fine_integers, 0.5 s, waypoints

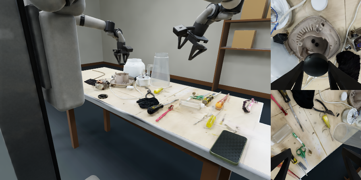R 469 -202 263, 6 47 -88, 36 81 45, 89. L 496 260 156, -3 -7 -100, -98 19 1, 40. Camera -205 -538 337, 68 65 -34, 69 -72 0
46879,-20230,26302,-5776,-29606,-7510,8850,49567,25960,15600,19626,-23690,581,3972

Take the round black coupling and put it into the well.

47554,-20876,27236,-5903,-29846,-6693,9000,50028,27313,13746,19816,-24329,-38,2942
